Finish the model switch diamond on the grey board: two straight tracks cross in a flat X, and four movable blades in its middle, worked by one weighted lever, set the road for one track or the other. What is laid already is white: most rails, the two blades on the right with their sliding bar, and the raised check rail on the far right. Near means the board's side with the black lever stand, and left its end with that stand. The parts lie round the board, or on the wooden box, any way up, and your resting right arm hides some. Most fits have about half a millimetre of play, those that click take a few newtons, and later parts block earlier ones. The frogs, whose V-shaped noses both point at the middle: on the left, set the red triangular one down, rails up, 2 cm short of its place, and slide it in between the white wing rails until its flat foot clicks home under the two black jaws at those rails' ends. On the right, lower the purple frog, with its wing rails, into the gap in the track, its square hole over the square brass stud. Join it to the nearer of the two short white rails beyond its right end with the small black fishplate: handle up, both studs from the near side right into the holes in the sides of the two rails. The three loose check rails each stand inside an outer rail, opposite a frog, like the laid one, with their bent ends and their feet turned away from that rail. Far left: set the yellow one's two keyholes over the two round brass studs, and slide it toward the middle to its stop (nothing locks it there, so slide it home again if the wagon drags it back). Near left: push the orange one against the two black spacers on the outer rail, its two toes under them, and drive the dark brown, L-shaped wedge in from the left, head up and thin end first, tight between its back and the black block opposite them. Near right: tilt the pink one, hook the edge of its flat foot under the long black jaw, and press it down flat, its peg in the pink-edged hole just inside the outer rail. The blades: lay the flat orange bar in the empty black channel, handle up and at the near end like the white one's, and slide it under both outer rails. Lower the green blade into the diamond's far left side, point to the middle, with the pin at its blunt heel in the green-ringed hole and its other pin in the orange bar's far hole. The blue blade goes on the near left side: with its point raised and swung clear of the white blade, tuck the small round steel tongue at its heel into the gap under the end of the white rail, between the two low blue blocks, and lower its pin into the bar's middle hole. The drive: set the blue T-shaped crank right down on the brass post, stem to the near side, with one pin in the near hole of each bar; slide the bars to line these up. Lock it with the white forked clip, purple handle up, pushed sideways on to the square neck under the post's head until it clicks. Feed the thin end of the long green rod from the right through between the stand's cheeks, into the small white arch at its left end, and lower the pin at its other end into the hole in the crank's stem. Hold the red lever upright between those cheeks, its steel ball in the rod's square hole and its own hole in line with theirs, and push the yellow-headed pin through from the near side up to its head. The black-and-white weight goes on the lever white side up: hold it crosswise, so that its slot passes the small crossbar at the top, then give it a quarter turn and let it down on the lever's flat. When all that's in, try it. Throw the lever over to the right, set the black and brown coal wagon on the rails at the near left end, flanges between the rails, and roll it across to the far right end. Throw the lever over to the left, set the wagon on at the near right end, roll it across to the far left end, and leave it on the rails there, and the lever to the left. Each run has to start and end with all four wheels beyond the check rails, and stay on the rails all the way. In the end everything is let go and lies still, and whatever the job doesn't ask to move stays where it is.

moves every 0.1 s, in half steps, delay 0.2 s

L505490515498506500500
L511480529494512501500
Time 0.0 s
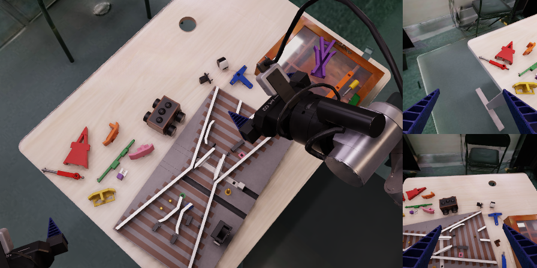C571 R521700338443558558570497572104e603672253 L406732278473558577594500533103e450697167

L519474552494518501493e422492535
L525480566492524500493e407484544
L518490547493518503495
L518498547496514501491
L523508557494518499491
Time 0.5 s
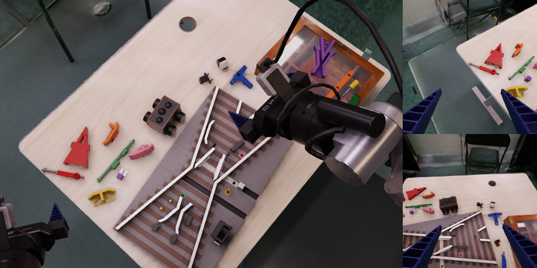C571 R521700338443558558570497572104e603672253 L410727289484562577598501519097e437695175

L525502568496520499495e449478560
L522512565496518501492e454476557
L522522565496518501493
L524524563496518499500
L519532558496518499500
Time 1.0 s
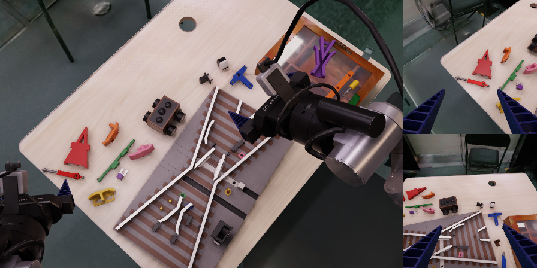C571 R521700338443558558570497572104e603672253 L416730304497565576600501503083e429691188

L520540554498518500500
L518542545498516500500
L511528529498510500500
L508526518498506500500
L508530516
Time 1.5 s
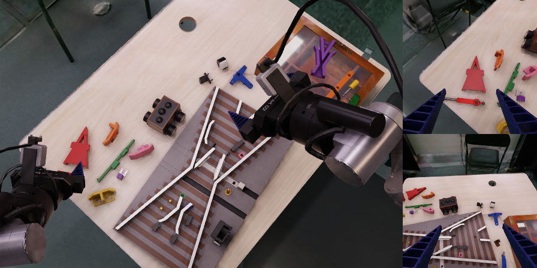C571 R521700338443558558570497572104e603672253 L420738316508566574599500489083e427686200

L507532514500504500500e493488519
L507524512500506500500e490486516
L501520506
L503516507
L504514507500502500500
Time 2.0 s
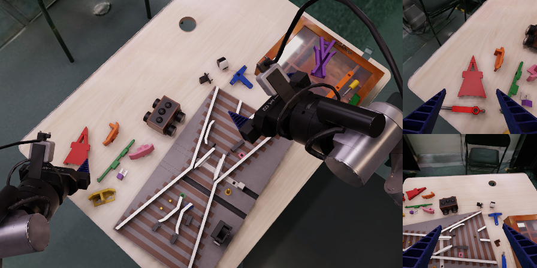C571 R521700338443558558570497572104e603672253 L421745319511567574599500486083e426684205

L506512508
L504512507500504500500
L505512505
L501506504
L503502503
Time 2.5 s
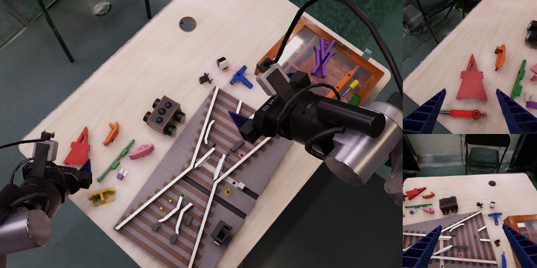C571 R521700338443558558570497572104e603672253 L422748321512567574599500484083e427683207

L503500503
L503500503
L504498501
L504498501
hold
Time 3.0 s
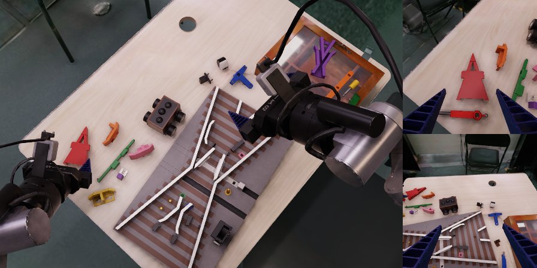C571 R521700338443558558570497572104e603672253 L422748321512567574599500483083e427683208

hold
hold
L501508504500500498480
L504512511502500499480
L503512515502500500489
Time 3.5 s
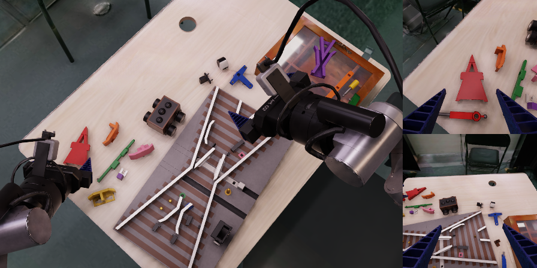C571 R521700338443558558570497572104e603672253 L423749321513566574599500483075e427682209

L503512515
L502510511502502500500
L502510511
L501512513
L503510515502500499500
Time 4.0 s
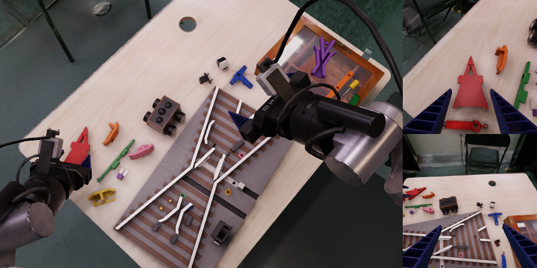C571 R521700338443558558570497572104e603672253 L423752324513565575598500482064e429680213

L499510512e499484522
L498510510e499482522
L495506505
L499506506
L502508509
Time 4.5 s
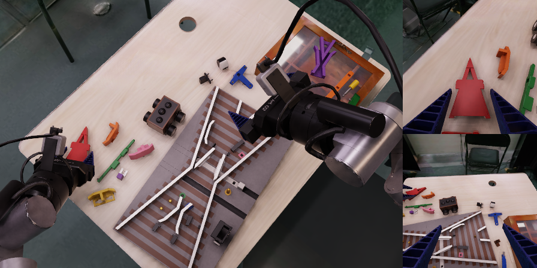C571 R521700338443558558570497572104e603672253 L424755327514564575598500482064e430677219

L500504508
L497500505
L499500506
L499498504502500500460
L497498503502500500460
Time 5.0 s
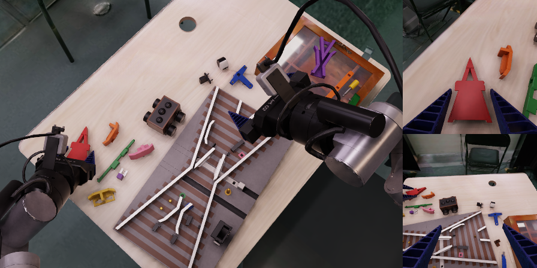C571 R521700338443558558570497572104e603672253 L424756328514565575598500481064e432675222

L498498501500500500460e495494503
L496500499500500500460
L496500499500502502460
L496500501500500500460
hold
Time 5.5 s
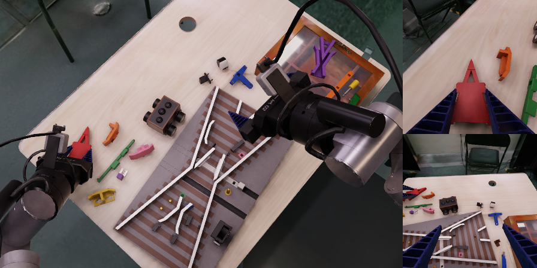C571 R521700338443558558570497572104e603672253 L424756329514564575598500481047e432674223

hold
hold
hold
hold
hold
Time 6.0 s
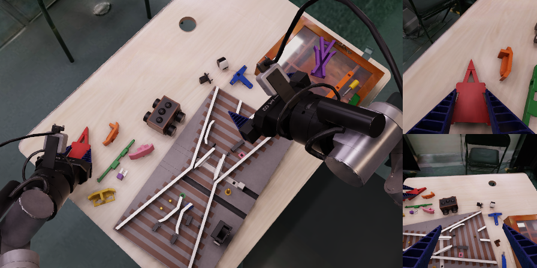C571 R521700338443558558570497572104e602672252 L424756329514564575598500481047e432674223

R492500492491504510500 L500480500
R485500484483506521500 L500460500
R485500484478508524500 L509438498500502498490
R489502487478508524500 L517428498500500492490
R490502489484506517500 L515440499501500494490
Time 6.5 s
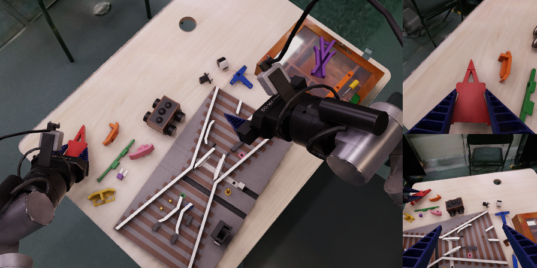C571 R518700335437557553572516568104e601674251 L424747328515565575598497483047e426676217

R490500489484506517487 L517444498501496486490
R483500484478506522487 L520438494498490473490
R488502489484506517492 L511448498499492479490
R487502485482506516492 L517448498499492479490
R481500477476508523492 L524440493497488470490
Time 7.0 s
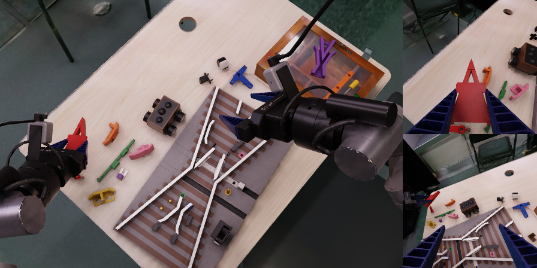C571 R515700332431555548571535561091e600676250 L428734327520563575598483488047e420676211

R477502474473508527485 L528432494498488467490
R475504474471508526489 L529438490496488466490
R475504474472508524487 L531446489494488466490
R474504471472506524492 L533448489494490466490
R472504471470506524486 L533454489494490466490
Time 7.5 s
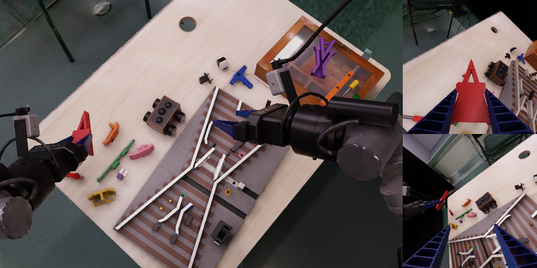C571 R508700325423549540563563545072e597680247 L436720325530559575589455500047e418676209

R474506471468506521489 L533458489493488468490
R471504468468504521484 L538464488491490467490
R471504468470504524489 L542468487492490465490
R468504470470504524487 L540474487491490467490
R470506470468504521492 L540478487491492467490
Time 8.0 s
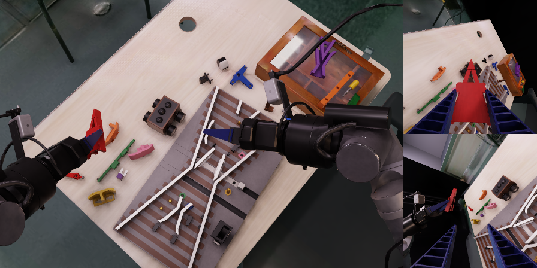C571 R501700318415542531549584522049e593684244 L445710322540554574570430513047e418678207

R470504470466504521492 L540480489489490467490
R470504472466502521500 L538484486487490466490
R471506475467502519500 L540486487489492467490
R471504477467502519500 L538490488489492467490
R471502477468500521500 L536494488487492466490
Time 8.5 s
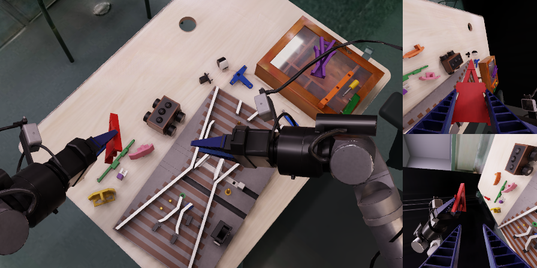C571 R493701311409533523532594493038e588688241 L456706318550548572545415526047e422681205

R472504479466500521500 L534496487487492466490
R476504482465500518500 L531498489486492466490
R475502484467500519500 L531502489486494466490
R474502490469498517500 L527504492487494468490
R473504492474498512500 L520508492486494472490
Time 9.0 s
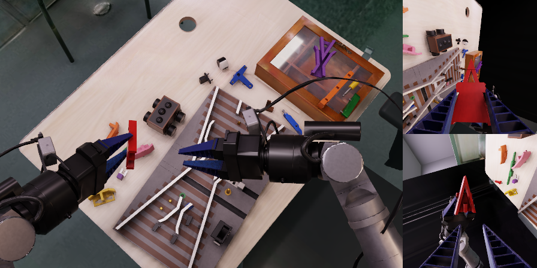C571 R487702306404522516515592464038e582690239 L465705315559540570516409539047e426685203

R479502495481498510500 L514506495491496479490
R487500495490500506500 L511506496494496484490
R494500499 L509508496495498488490e493500494
L509506496495498488490e489498495
L509510498494498490490
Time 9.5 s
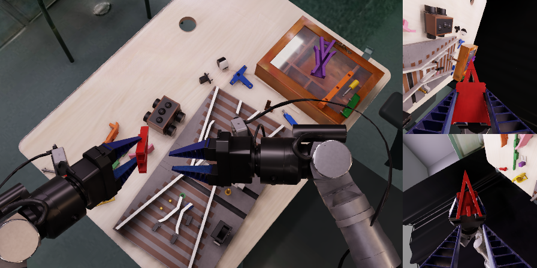C571 R483702304402517512509587452038e579692240 L470707314564534569498411546047e429687202

L511508498494498490490
Re509496504 L509508498496498491490
Re511496505 L504502499
Le493498496
Le490496498
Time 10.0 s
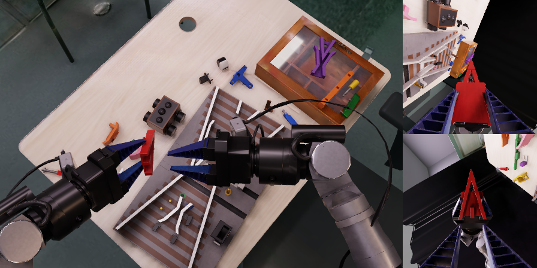C571 R482702304402517512509587452038e579692240 L472709313565533568491414550047e429687201

hold
hold
hold
hold
hold
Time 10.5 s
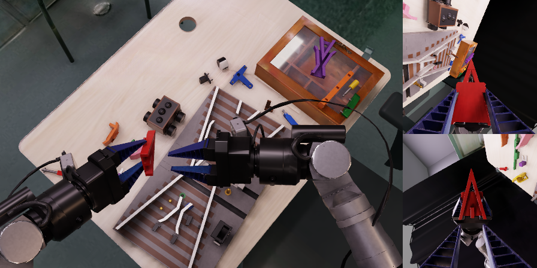C571 R482702304402517512509587452038e580691240 L472709313565533568491414550047e428687201

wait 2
R494502501500500500480
R485504501500500500480
R481506502500500500488
R483502502
R483502502
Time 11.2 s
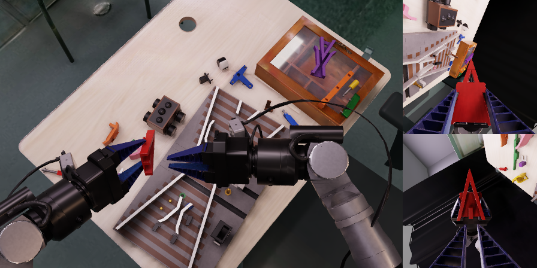C571 R481703304402517512509587452018e579692241 L471709313565533569491414550047e428687201

R479502503
R477502503
R483502502
R483502502
R483502504e499498514
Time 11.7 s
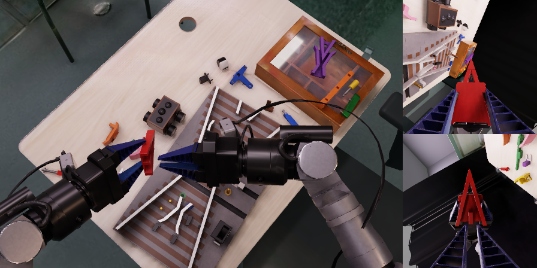C571 R477704305402517512509587452018e577692242 L471709313565533569491414550047e428687201

R483502504e501496515
R485502503
R485500501
R485502503
R487502503
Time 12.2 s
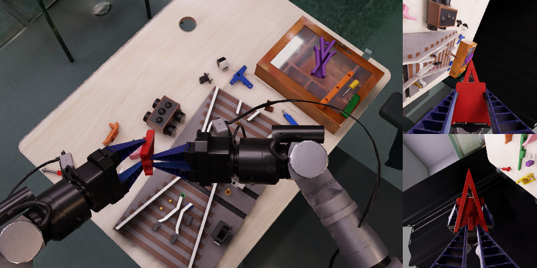C571 R473704305402517512509587452018e576692244 L471709313565533569491414550047e428687201

R491500502500500500482
R496498501500500500482
R498500500500498500493
R498500500500498500493
R498500500500500500493
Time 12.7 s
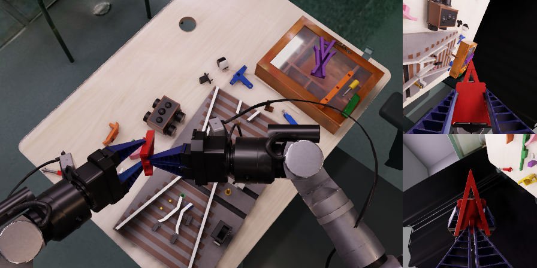C571 R472705306402517512509587452007e575692245 L471709313565533569491414550047e428687201

hold
hold
hold
hold
L500500500500500500514
L502500500500500500509
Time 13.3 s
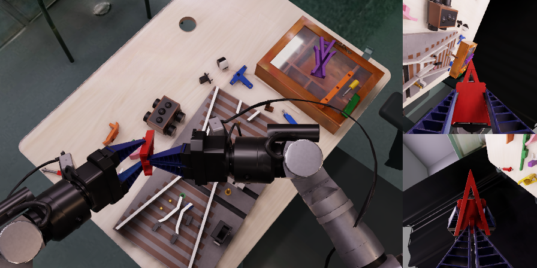C571 R471705306402517512509587452007e575692245 L471709313565533569491414550047e428687201

L502500500500500500507
hold
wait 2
L485496484
L470488470
L455482456
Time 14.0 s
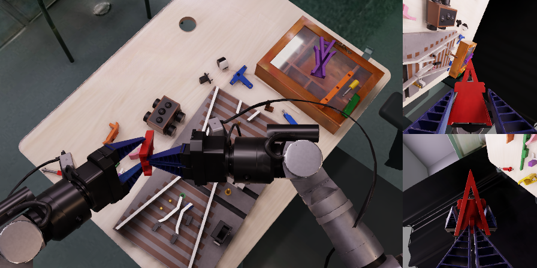C571 R471704306402517512509587452007e575692245 L471708312565532569491414550056e427687199

L452478452
L459482457
L455480465497492514500
L447478465494486527500
R500494490499500487493 L438476465496484532500
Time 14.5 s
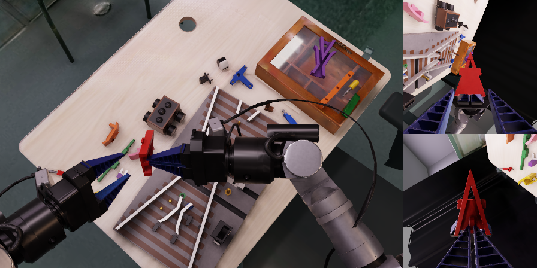C571 R471704306402517512509587452007e576692245 L460704302562536570492415551056e421686190

R498488481499500477493e543480518 L438484467496482532500
R497484485504500484493 L462492479497488520500
R496490481502500482493 L464496479498490518500
R499496477498500473493 L443504472496486526500
R496488481501498480493 L451502474497490522500
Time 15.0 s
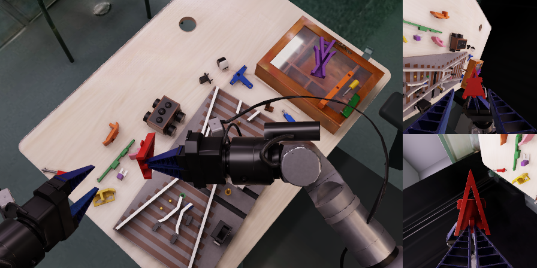C571 R471704303406532513521584450007e581689248 L446700295542551575504416554056e413682180

R494490480503500480493 L455506475497488520500
R496496474500500473493 L441514472496484524500
R494490474501498480493 L449512473497488520500
R493494476503500480493 L450518476499488520500
R496502472500500473493 L441528472498484524500e516510467
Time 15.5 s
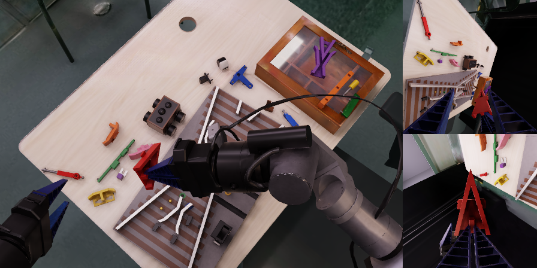C571 R471702297415551513538577449007e583686254 L433702289522559578514419557056e411680172

R494496474501498480493 L451526474497486520500e517510471
R495498476503500480493 L456530477499486520500
R497508469500500473493 L450538476500484525500
R493502470501498478493 L460540476498488518500
R492504473501498480493 L466546480498488518500
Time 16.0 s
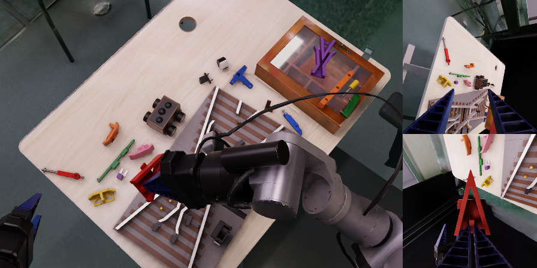C571 R471705291429569514554566448007e577684262 L418710283497561579523424560056e415682165

R495510470500500475493 L461556483501486521500
R492508471501500478493 L470562479500486518500
R492512471501500480493 L474564481499490514500
R494518472499500477493 L480568487500494510500
R494518472499500477493 L479576487498492510500e548522489
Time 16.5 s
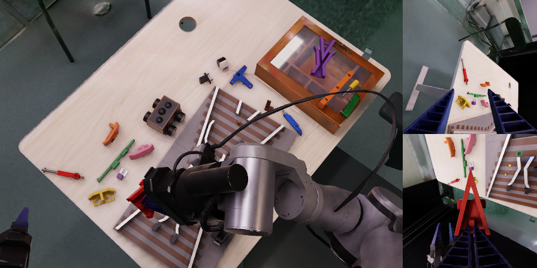C571 R470708284445582515566554448007e567682271 L409722280478558578529427562056e424686159

R494510482501500486493e479474536 L488552489499496506500e536516494
R495522476501500480493e469466542 L497524493
R499538469502500467493 L497504497
R495548460500500465493
R495554462498500465493e424476517
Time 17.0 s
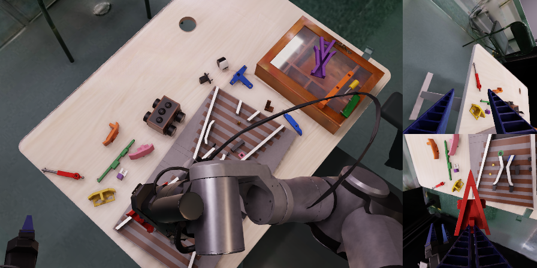C571 R470714276464592514576538447007e555678277 L407732278474557578531429563056e430689157

R498562467499500463493e428472516
R498564475502500466493
R500544482501502478493
R501546488501502480493e458480504
R499556487500502475493e450474503
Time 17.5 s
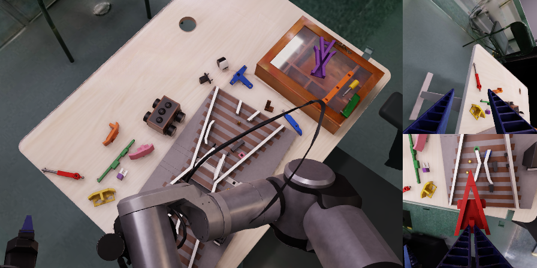C571 R469728268491599514583515446007e537674278 L406732278474557578531429563056e430689157

R499554487500500475493
R500546490499500485493
R499540494501500494493
R501534496501502496493e489482510
R501528494e488474518
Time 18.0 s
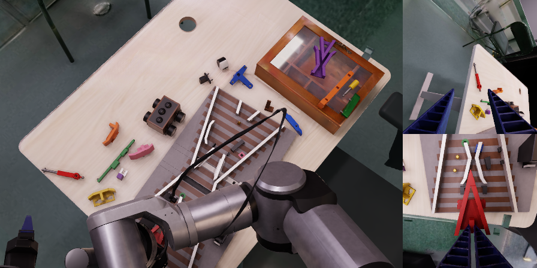C571 R469740266506599514584503445008e529672277 L406732278474557578531429563056e430689157

R501518506
R500516502501500496493
R498514500e488484507
R499512498e489478512
R501512504
